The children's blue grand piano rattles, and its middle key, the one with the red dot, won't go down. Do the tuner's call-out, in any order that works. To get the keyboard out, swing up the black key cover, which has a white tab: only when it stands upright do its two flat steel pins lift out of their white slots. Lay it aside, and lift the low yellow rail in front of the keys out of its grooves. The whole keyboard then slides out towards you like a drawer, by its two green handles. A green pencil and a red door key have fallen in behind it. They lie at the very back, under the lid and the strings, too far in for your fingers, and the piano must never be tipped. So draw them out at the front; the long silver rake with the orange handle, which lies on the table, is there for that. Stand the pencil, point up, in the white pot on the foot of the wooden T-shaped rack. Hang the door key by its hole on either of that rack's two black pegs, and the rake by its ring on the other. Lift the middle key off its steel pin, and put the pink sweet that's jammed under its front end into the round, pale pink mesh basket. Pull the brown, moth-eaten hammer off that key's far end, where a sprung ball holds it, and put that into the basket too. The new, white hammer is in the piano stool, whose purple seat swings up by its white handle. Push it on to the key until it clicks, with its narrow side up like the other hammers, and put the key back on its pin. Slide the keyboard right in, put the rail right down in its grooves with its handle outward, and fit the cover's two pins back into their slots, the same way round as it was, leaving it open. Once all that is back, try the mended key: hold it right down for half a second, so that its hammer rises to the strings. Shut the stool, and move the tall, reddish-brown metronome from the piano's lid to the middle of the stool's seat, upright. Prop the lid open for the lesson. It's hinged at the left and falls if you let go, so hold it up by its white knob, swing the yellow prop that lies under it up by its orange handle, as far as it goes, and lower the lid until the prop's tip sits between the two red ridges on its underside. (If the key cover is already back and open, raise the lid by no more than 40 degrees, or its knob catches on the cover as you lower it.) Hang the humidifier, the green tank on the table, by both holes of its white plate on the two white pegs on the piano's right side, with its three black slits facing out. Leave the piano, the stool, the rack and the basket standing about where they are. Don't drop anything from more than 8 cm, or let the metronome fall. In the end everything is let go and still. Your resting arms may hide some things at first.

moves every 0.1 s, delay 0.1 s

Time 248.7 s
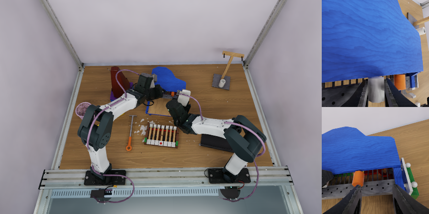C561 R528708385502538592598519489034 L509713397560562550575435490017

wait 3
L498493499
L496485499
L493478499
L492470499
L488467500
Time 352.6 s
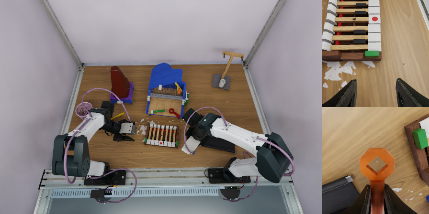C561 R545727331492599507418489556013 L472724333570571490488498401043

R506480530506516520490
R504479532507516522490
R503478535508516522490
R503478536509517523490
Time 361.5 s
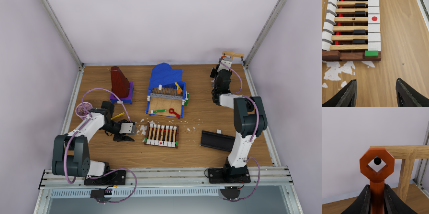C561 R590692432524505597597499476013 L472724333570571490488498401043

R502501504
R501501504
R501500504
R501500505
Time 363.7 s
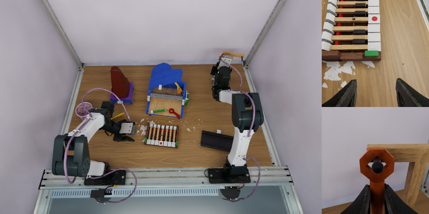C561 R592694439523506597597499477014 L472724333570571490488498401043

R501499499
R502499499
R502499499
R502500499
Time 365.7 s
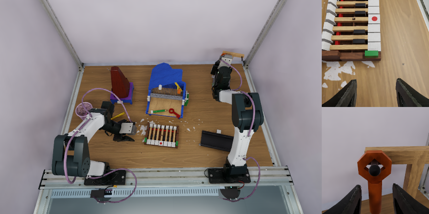C561 R593694439524504597597500475034 L472724333570571490488498401043

hold
hold
hold
hold
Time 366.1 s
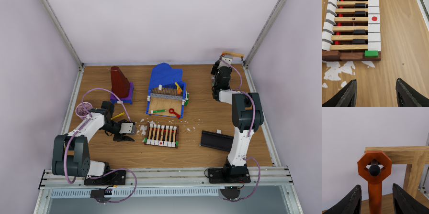C561 R593694439524504597597500475034 L472724333570571490488498401043

hold
hold
hold
hold
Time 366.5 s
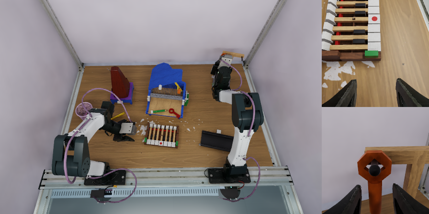C561 R593694439524504597597500475034 L472724333570571490488498401043

hold
hold
hold
hold
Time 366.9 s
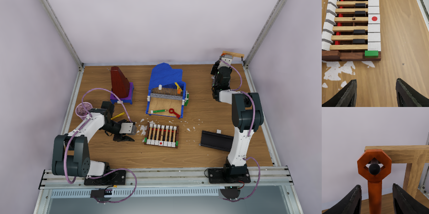C561 R593694439525504597597500475034 L472724333570571490488498401043

hold
hold
hold
hold
hold
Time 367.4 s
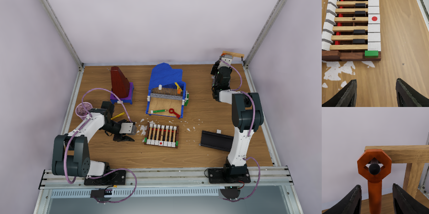C561 R593694439525504597597500475034 L472724333570571490488498401043

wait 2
R496500486
R492500473
R489498461
R485478458506500500500
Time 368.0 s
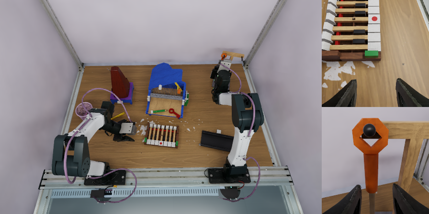C561 R593702434525512596597497476034 L472724333570571490488498401043

R477459460507502504500
R473454462505504507500
R474460466502506509500
R475472465497507512500
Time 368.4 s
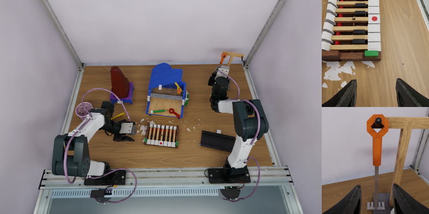C561 R586698422524512596597499476034 L472724333570571490488498401043

R478487463492509513500
R486498470491508511500
R485500468489509511500
R484500466489509511500
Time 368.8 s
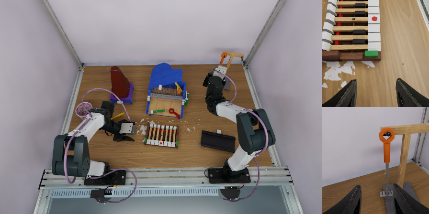C561 R578692414526517595596506473034 L472724333570571490488498401043

R480499463487510512500
R477493462489510513500
R479489465490511514500
R481489466490512513500
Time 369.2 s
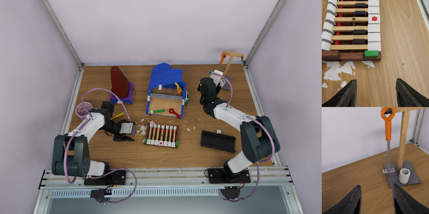C561 R570694404528534590593511466034 L472724333570571490488498401043

R482492466489512513500
R482494466489512512500
R482495465489512513500
R481496465489512512500
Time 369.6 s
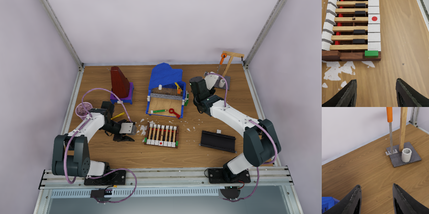C561 R562693396529547583589518459034 L472724333570571490488498401043

R478499465487513513500
R476504465485513513500
R473511466483514513500
R471516464480514514500
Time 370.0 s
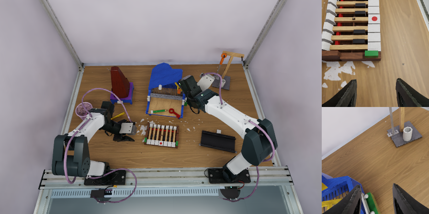C561 R552692388527559576582526450034 L472724333570571490488498401043

R480514469484511511500
R478514470483511512500
R476514469483511513500
R478509476486509511500
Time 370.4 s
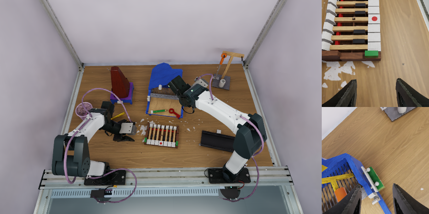C561 R544696382526573563574527438034 L472724333570571490488498401043

R472513476484509512500
R471516475482510513500
R476511480486508511500
R472515480485508512500
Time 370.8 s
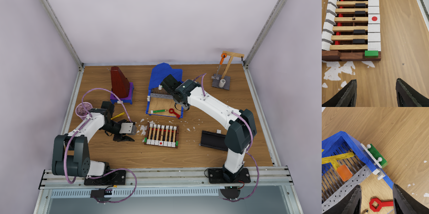C561 R535700378520583552565528430034 L472724333570571490488498401043

R470518480483509513500
R474513485486508511500
R470517487485508512500
R469521486483508513500
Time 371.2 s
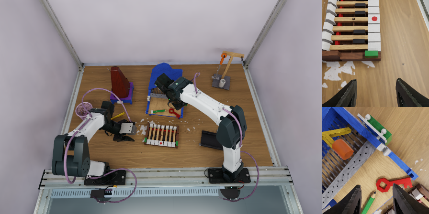C561 R526706376512591540557527422034 L472724333570571490488498401043

R473514488485507511500
R470517490485507512500
R473517490485508511500
R473516491485508512500
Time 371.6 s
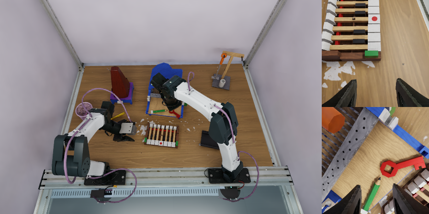C561 R517712375503596528549523416034 L472724333570571490488498401043

R482511491488506508500
R486509491489505507500
R489506493491505506500
R488504495492505506500
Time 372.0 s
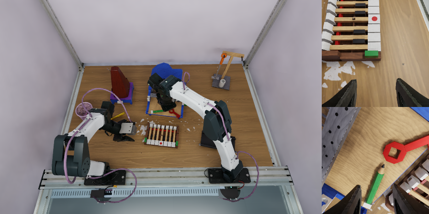C561 R510717374495598518544519412034 L472724333570571490488498401043

R489505496492505505500
R491505496492504504500
R493504497493504503500
R494503496493504503500
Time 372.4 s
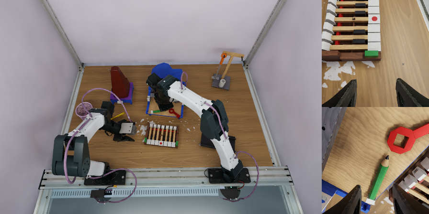C561 R506719374491599514541517410034 L472724333570571490488498401043

R495502495494504502500
R496502495494504502500
R498500495495503501500
R500499495496503501500
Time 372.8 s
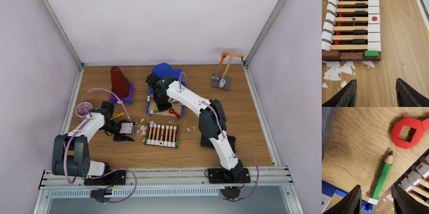C561 R503721374488599511539515409034 L472724333570571490488498401043

R501497495496502500500
R502497496497502500500
R502497496497502499500
R503497496497502499500
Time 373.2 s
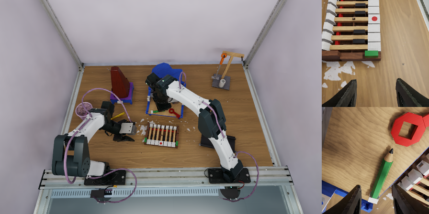C561 R503722374487599510538514409034 L472724333570571490488498401043

R503497496497502499500
R503499495497501499500
R503500496
R502501498
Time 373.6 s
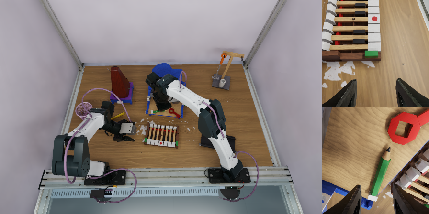C561 R503721373487599508537512408034 L472724333570571490488498401043

hold
hold
hold
hold
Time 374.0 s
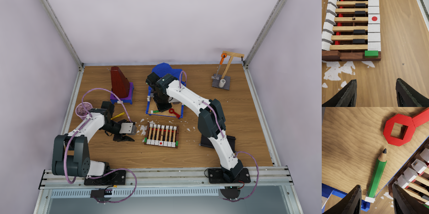C561 R504721373488599507537511408034 L472724333570571490488498401043

R500505501
R500509501501500501500
R501513501
R501513500
R500510501
R498506502502500502500
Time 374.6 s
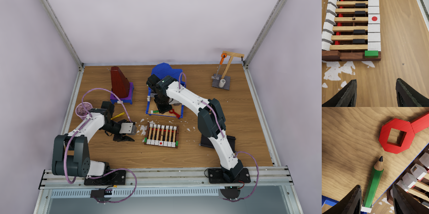C561 R505725372489599505537509407034 L472724333570571490488498401043

R498508502502500502500
R498508502
R499505501
R499502501
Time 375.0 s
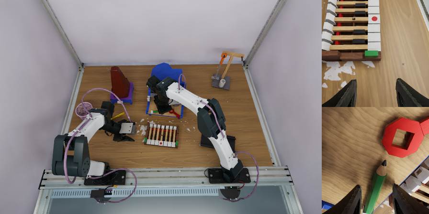C561 R504727373488599506536510407034 L472724333570571490488498401043

hold
hold
hold
hold
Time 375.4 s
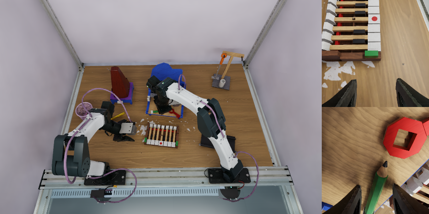C561 R504728373488599506536510407034 L472724333570571490488498401043

hold
R500498500501500501466
R500499500501500501466
R500498501501500501481
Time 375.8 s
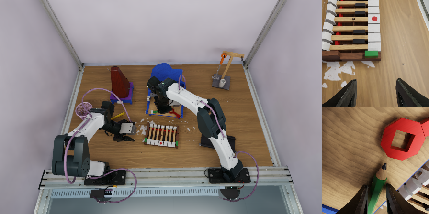C561 R504728373488599506536510407015 L472724333570571490488498401043

R500498500501500500490
R500498499501500500490
R500498499500500500490
R501498500
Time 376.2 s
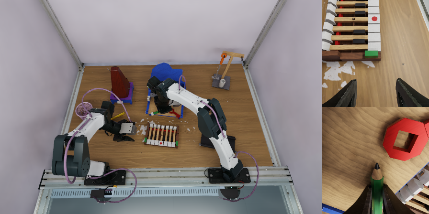C561 R504728373487599507536511407011 L472724333570571490488498401043

R501498501
R500498500
R499498500
R499498501
R500498501
R500498501
R499498501
R499498501
R499498501
R499498501
hold
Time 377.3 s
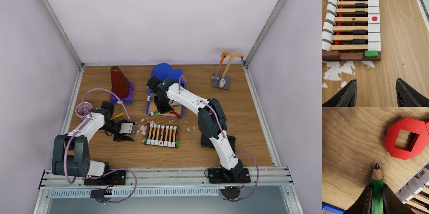C561 R504728373486599507536512407011 L472724333570571490488498401043

hold
hold
R501502499
R501502499
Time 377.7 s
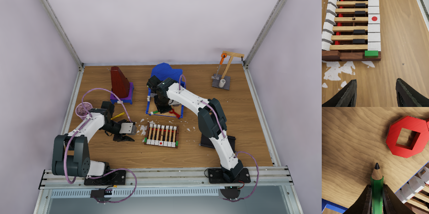C561 R504727373486599508536512408011 L472724333570571490488498401043

hold
R499489492
R498477485
R503464473502499497490
R506452462506497496490
R519450470511494492490
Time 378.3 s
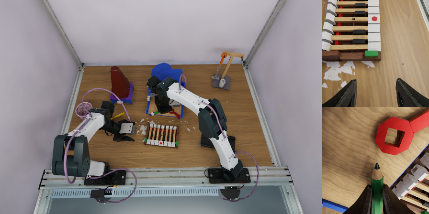C561 R505724370488599506535510407011 L472724333570571490488498401043

R533457483514492487490
R537475498512494486490
R543488507513492482490
R547493510513490479490
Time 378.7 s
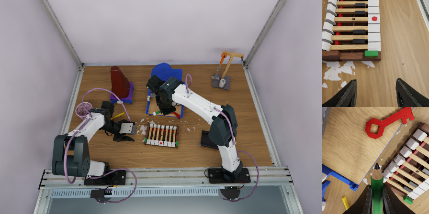C561 R509709364492598518541520411011 L472724333570571490488498401043

R542492510512491481490
R544484514515490482490
R546481517517489482490
R540486514515490483490
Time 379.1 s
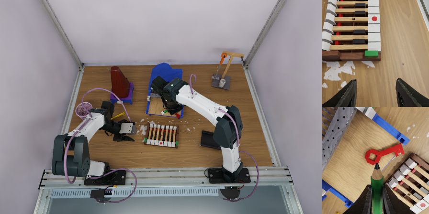C561 R520707367505596527550521416011 L472724333570571490488498401043

R541486520517489483490
R540487524518488482490
R535492522516489483490
R537490525517489483490
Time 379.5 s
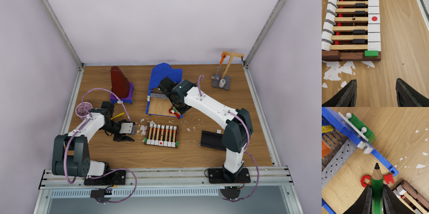C561 R531704369513592537558523422011 L472724333570571490488498401043

R538489529519489482490
R534491525517490484490
R536489528518490483490
R536488531520489482490
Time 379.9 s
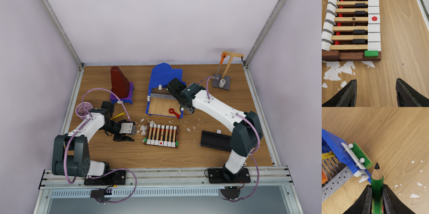C561 R542704374521585548568523430011 L472724333570571490488498401043

R531491527517490484490
R532491529518490483490
R532489533520490483490
R535492534520489482490
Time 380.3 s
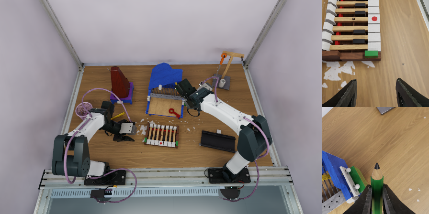C561 R553704380526575561577522440011 L472724333570571490488498401043

R536491534520490481490
R532488536521490483490
R528488535521490483490
R526489534520491484490
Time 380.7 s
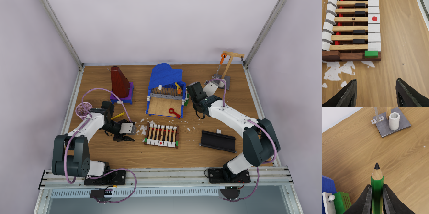C561 R564706388529563572585518450011 L472724333570571490488498401043

R526488534520491485490
R525488534520492486490
R524490533519491486490
R521495533518490487490
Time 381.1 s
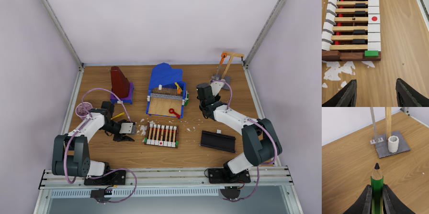C561 R574707395532549581589513457011 L472724333570571490488498401043

R519501533517489486490
R518503531516489487490
R516500528516490488490
R511494524515490490490
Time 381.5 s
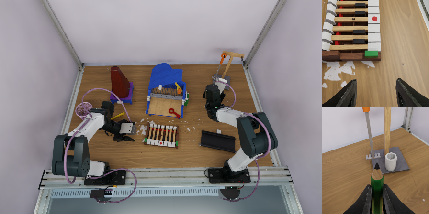C561 R582711403531538587593507464011 L472724333570571490488498401043

R508491520514491491490
R505491516513492492490
R504494513511493493490
R503497510509494494490
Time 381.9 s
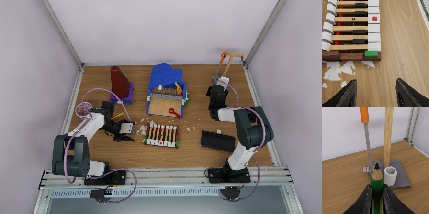C561 R587711409528528592595504470011 L472724333570571490488498401043

R503498507508495494490
R504498506508496494490
R504498506507496495490
R504500505507496495490
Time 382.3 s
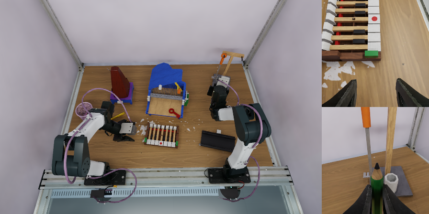C561 R588711412526523594596502473011 L472724333570571490488498401043

R502498503506497496490
R499497502505497497490
R497496500505497497490
R498496500504498497490
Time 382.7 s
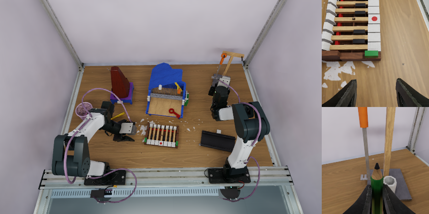C561 R590712413525521594597501474011 L472724333570571490488498401043

R498497499504498497490
R498498499504498498490
R499498499503499498490
hold
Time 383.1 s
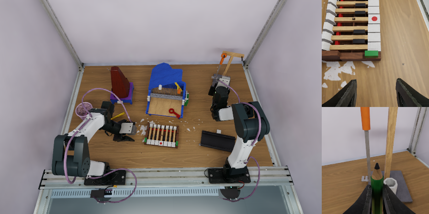C561 R589711413524520595597500475011 L472724333570571490488498401043

R500497500
R500496500
hold
hold
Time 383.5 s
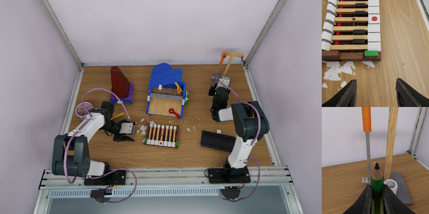C561 R589711413524517596597499476011 L472724333570571490488498401043

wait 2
R501502500
R510501510
R519501521
R524500531500500501490
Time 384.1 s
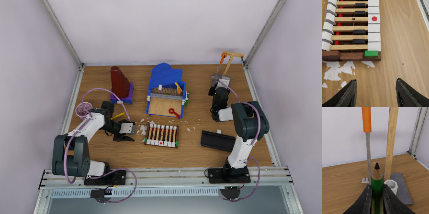C561 R589711413524517596597499476011 L472724333570571490488498401043

R526495536
R516493529
R510494524500497501490
R507496520500497500490
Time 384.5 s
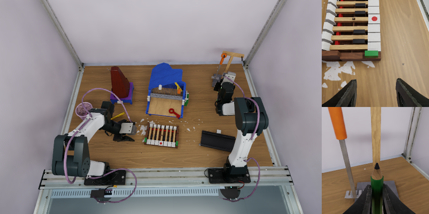C561 R599712422527517595596501472011 L472724333570571490488498401043

R507497520
R507497518
R508497516
R505495513
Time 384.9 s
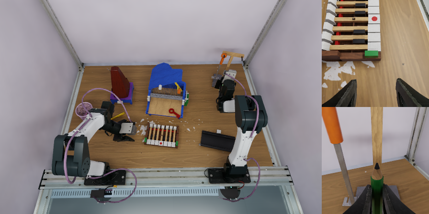C561 R601712427525517595597501474011 L472724333570571490488498401043

R502497511
R500500509
R500503508
R501502507
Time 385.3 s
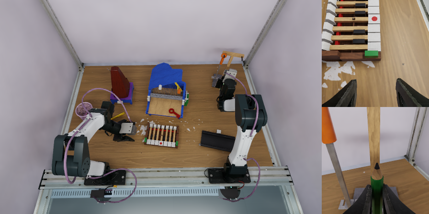C561 R602714428525518595597501475011 L472724333570571490488498401043

R501496507
R501494506
R501494506
R501494506
